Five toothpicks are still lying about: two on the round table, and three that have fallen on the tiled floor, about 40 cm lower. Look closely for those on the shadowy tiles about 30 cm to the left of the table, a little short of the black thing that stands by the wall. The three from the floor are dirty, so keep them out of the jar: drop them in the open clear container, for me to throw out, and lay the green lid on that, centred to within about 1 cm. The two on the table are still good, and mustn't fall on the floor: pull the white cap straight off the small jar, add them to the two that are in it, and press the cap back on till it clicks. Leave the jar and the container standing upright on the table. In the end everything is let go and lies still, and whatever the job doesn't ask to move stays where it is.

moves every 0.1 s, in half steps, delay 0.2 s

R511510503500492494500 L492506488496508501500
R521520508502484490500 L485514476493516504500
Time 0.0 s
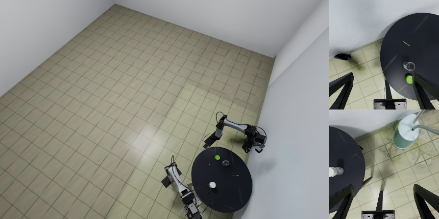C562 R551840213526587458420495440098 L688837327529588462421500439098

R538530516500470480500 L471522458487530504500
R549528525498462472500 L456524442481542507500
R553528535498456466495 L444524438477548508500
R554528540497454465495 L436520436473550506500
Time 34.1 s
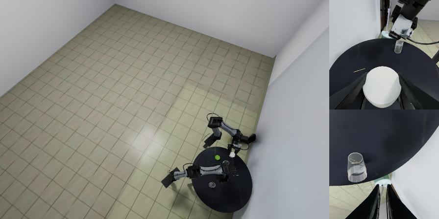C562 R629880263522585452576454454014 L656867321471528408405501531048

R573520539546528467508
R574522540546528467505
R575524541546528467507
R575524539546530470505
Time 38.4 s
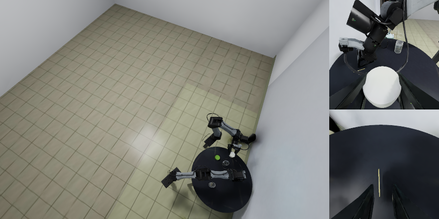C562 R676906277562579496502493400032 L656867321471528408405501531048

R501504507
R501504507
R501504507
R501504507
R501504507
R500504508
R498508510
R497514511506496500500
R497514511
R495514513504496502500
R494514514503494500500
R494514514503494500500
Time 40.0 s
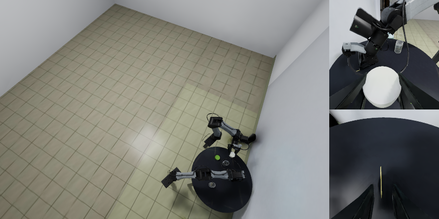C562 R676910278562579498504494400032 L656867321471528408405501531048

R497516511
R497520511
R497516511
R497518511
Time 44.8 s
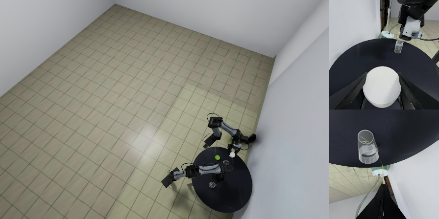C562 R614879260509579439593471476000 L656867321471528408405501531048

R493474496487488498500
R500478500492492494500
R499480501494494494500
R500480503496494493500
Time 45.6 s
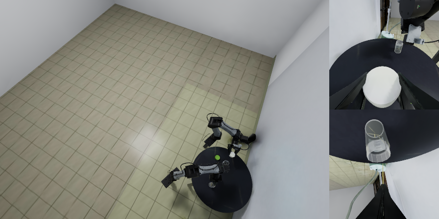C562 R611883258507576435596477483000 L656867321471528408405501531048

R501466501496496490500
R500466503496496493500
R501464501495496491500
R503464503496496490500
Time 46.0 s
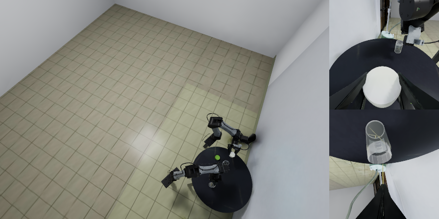C562 R611884258507576435596477483000 L656867321471528408405501531048

R503464503496496490500
R503464503497496491500
R503464503497496491500
R503464503497496491500
R503464503497496491500
R503464503497496491500
R503468503497496491500
R504476502496496493500
R503486500
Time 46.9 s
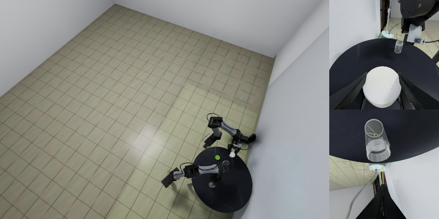C562 R611881258510575435595473484000 L656867321471528408405501531048

R500494500
R501496501
hold
hold
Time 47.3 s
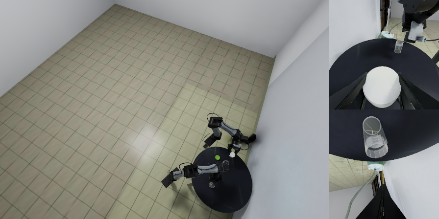C562 R611880259511574434595473485000 L656867321471528408405501531048

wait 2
R500510503
R501522504
R498542504
R496556501
R492556500
R493552498
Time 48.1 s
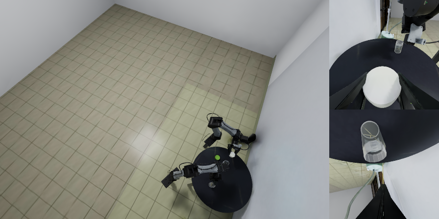C562 R612884259514574434594470486000 L656867321471528408405501531048

R493544498500502506500
R493536498500502506500
R493532498500502506500
R493530498500502508500
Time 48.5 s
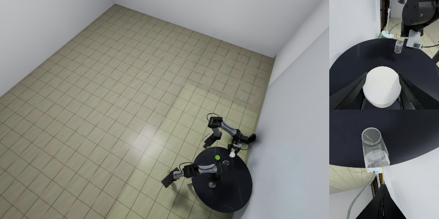C562 R612888259514574434594470486000 L656867321471528408405501531048

R494528500500502508514 L493504484501508499490
R494526500500502506514 L488506470501518499490
R496496498500502506510 L477512453504528502490
R494466500500502506500 L475514441506532503490
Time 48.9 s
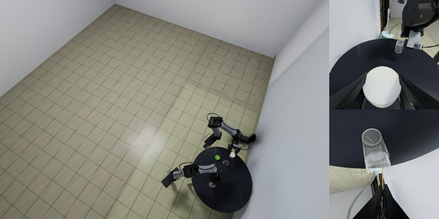C562 R612888259514574434594470486013 L656867319468528409406503534048

R500452500 L482506446503528500490
R507454499506504492500 L477506441504528499490
R500462497512508489500 L472508433503530497490
R496468498512508489500 L473508437504526499490
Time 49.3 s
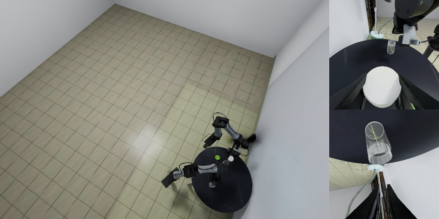C562 R611883259512574434595473486013 L651870310451528417414501551048

R492476500519512485500 L473512434506524500490
R486488497523516481500 L473512429504524499490
R480494494527518479500 L469512421504526499490
R473506495529518481500 L468514420503526500490
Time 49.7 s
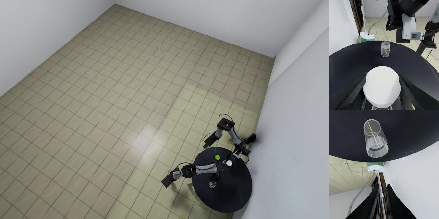C562 R610877259515576437593467483013 L646873300438528427424501565048

R473516498532518484500 L467514419501524499490
R472520499532518484500 L465514417499524499490
R480520502524514491500 L477506444501516499490
R480520505526514489500 L474508444500514500490
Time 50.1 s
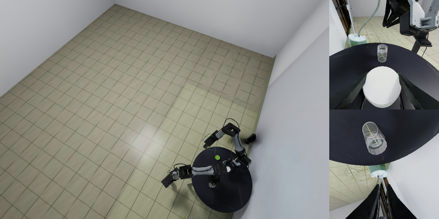C562 R607876258520581445587459472013 L640876287427528438435501576048

R480522505529514487500 L466510438497516497490
R474522502530516485500 L454518425497522500490
R480516502523514489500 L467512448500516500490
R477518505530514485500 L485504470500508500490
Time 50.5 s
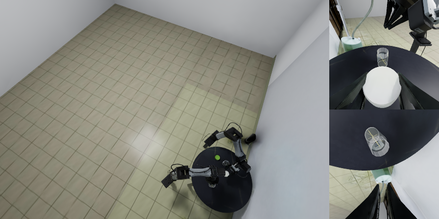C562 R604876258524584452582456463013 L635879278421528445443502582048

R474524505536516480500 L495494486
R466524505540520476509 L496494487
R464520509543518473509 L496496490
R463522513546518473513 L496496490
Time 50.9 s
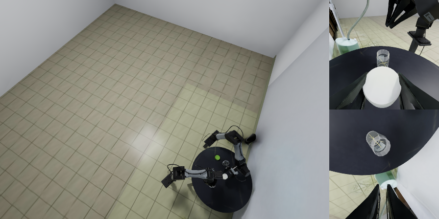C562 R600876256532586460573451452018 L634880275420528447445501584048

R461524515547516471510 L496496490
R463522516547516471514 L496496490
R461522517549516473510 L496496490
R463522516549516473514 L493498493
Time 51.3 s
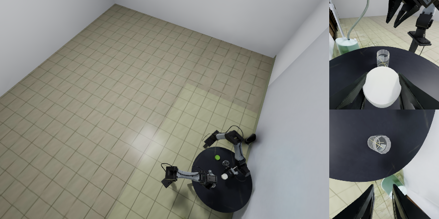C562 R594876255545585472558448437036 L634880275420528447445501584048

R463522516549516473510 L494500497
R464522518549516473513
R467520518550516472509
R471520519550516472506
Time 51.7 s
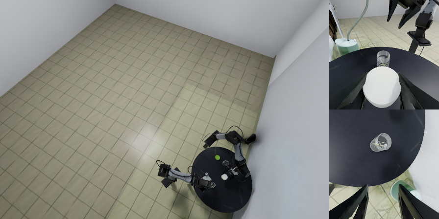C562 R586877254557580481542452423054 L633879274419528448446502584048

R473520521550516472500
R474520522550514472500
R475518523550514469500
R477516525549514467500
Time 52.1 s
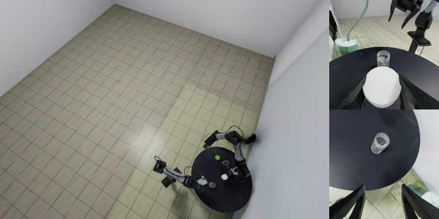C562 R580879253568572487525461411060 L633880274419528448446502584048

R478514526549512467500
R488510525542506477500
R494510525540504478500
R494508522536504477500
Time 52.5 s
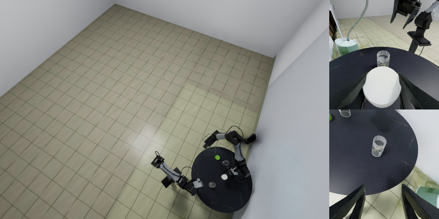C562 R575880253578562490510473404060 L633880274419528448446502584048

R488514520537504478500
R490510521536504477500
R491506520535502475500
R490510521535502475500
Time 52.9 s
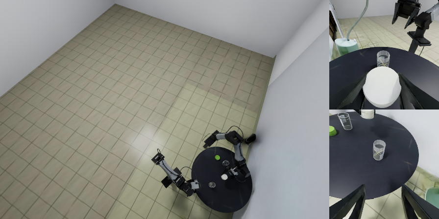C562 R573880253584553491501482402060 L633880274419528448446501584048

R492506521530500480500
R499504523524496488500
R504502518520494492500
R502504514516496493500
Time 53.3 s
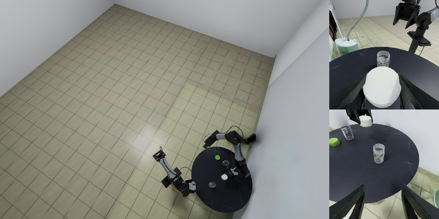C562 R571881254589546493497491400060 L633880274419528448446501584048

R501506513514496495500
R501506510514496498500
R501506510514496498500
R501506510513498499500
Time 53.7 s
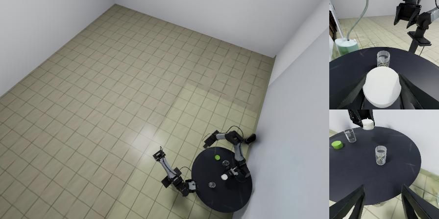C562 R571881255589544494497492400060 L633880274419528448446502584048

R503506509513498499500
R503506509513498499500
R501506507511498497500
R501508507511498497500
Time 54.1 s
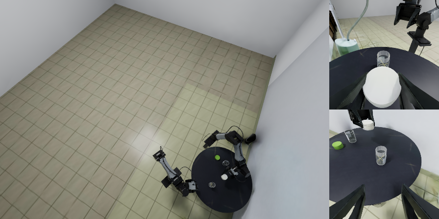C562 R571881255589544494497493400060 L633880274419528448446502584048

R501508510510496499500
R501508510513496499500
R501508510511496497500
R501508510510496499500
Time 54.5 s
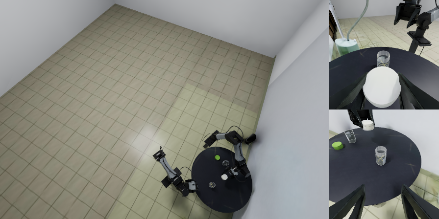C562 R571881254590544494497493400060 L633880274419528448446502584048

R501508510513496499500
R501508510511496497500
R501508510510496499500
R501508510513496499500
R501508510513496499500
R501508510510496499500
R501508510510496499500
R501508510513496499500
R501508510513496499500
R501508510510496499500
R501508510510496499500 L476488484
R501508510511496497500 L453478471
R501508510513496499500 L441476470507498502490
R501508510513496499500 L438488473515494505490
R501508510510496499500 L438496470514492503490
R501508510510496499500 L437504472515492505490
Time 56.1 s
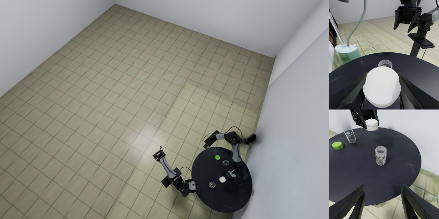C562 R571881254590544494497493400060 L624876267418526449449508586048

R501508510511496497500 L455514482518490505490
R501508510511496497500 L466528485520490503490
R501508510513496499500 L474536484518490502490
R501508510511496500500 L472538485516492502490
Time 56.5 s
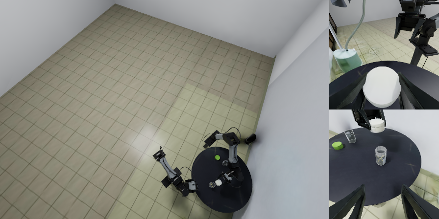C562 R571881254590544494497493400060 L613874262418525449449507586048

R501508510510496499500 L476532487511492500490
R501508510511496497500 L489524491510492499490
R501508510511496497500 L499530496510492499490
R501508510511496497500 L503532497507494499490
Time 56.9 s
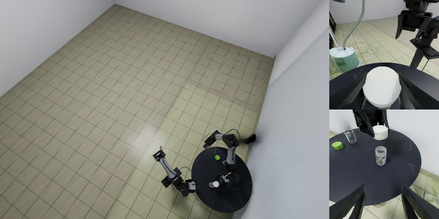C562 R571881254590544494497493400060 L609876259418526449448504585048

R501508510510496499500 L501534499507494499490
R501508510511496500500 L500536503507496499490
R501506507510498499500 L500536503507496499490
R501506507510498499500 L500538506507496499490
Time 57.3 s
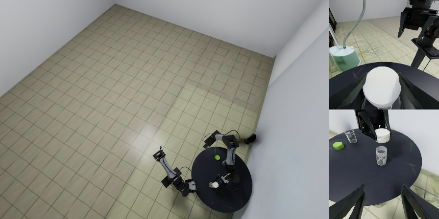C562 R571881255590544495497493400060 L609878258419526448447504585048

R501506507510498499500 L500534506507496499490
R501506507510498499500 L501530510510496499490
R500506506510498499500 L503528511510496499490
R500506506508498500500 L503526511510496499490
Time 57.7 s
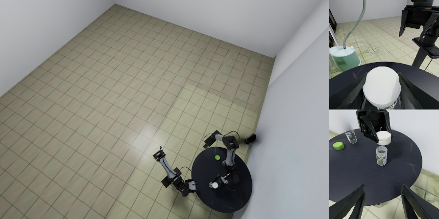C562 R571881255590544495497494400060 L608880257418526448447505585048

R500506506508498500500 L503526511510496499490
R500506506508498500500 L503526511510496499490
R500506506508498500500 L503528511510496499490
R500506506508498500500 L503526511510496499490
R500506506508498500500 L503522509507496499490
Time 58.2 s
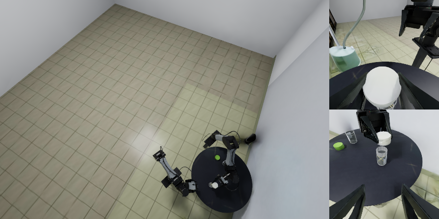C562 R571881255590544495497494400060 L608880257419526448447505585048

R500506506508498500500 L503520509507496499490
R500506506508498500500 L503520509507496499490
R501506504506498500500 L503518509506498500490
R500506503 L500518508506498500490
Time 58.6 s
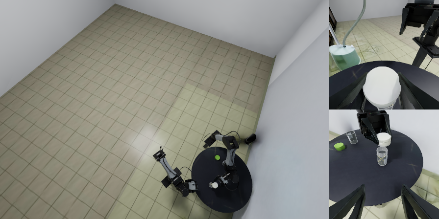C562 R571881255590544496498495400060 L609881258419527448447504584048

R500504503 L500518508506498500490
L501518510506498500490
L501518507
L501516507
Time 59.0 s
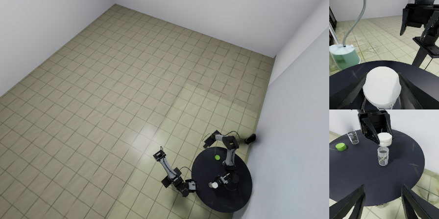C562 R571882256590544497498497400060 L608881258419527448446503584048

L501516507
L501514507
L501516507
L501514507
L501516507
L501516507
L501514507
L501514507
L501514507
L500524508
L500532508
L500538508
L500538508
L498536507
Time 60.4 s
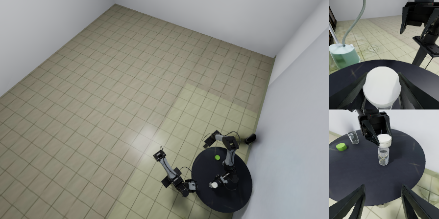C562 R571882256590544497498497400060 L608884258419527448446503584048

L498536507
L498536507
L497536508
L500544508507496499490
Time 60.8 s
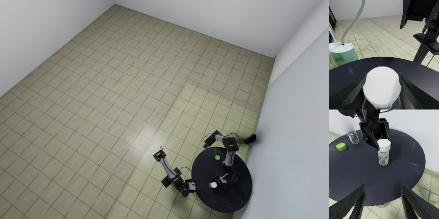C562 R571882256590544497498497400060 L608888258419527448446503584048

L504552510511494497490
L505556511516492496490
L508552512516492496490
L508564514520490495490
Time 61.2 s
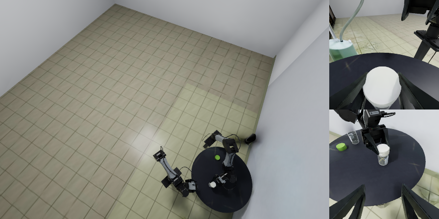C562 R571882256590544497498497400060 L608892259419528448446502584048

L511576517524488494490
L512588522528486492490
L514598526531486492490
L515604527533484491490
L516608529533484491490
L516606529534484490490
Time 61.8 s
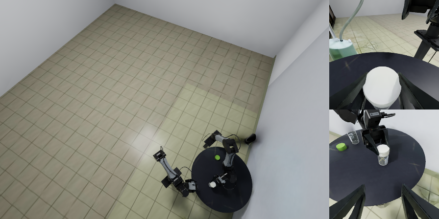C562 R571882256590544497498497400060 L608894259420529447446501584049

L518612530537482490490
L519618532537482490490
L519622534540480490490
L519626534541480488490
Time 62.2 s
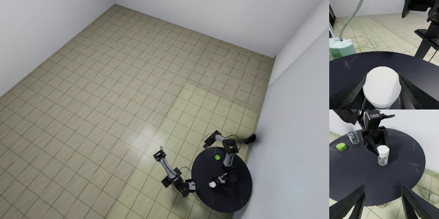C562 R571882256590544497498497400060 L608894259420528447446502584049

L520624533541480488490
L520624533541480488490
L520624533541480488490
L520624533541480488490
L520624533541480488490
L520624533541480488490
L522622532540480490490
L520624533541480488490
L515586524528486492490
L511550514517492495490
L504516507506496497490
L499484501496502501490
L500486503499502501533
L500488503500500500533
L501480501499500501537
L501474501497500500519
L521450513497500500509
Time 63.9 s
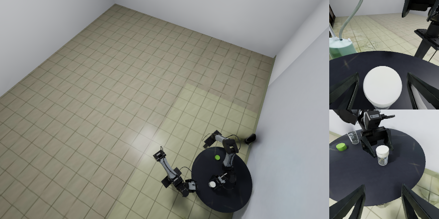C562 R571882256590544497498497400060 L608894259420529448446501584090

L540424525
L559392533487502498500
L573378536480502500500
L574396534480498500500
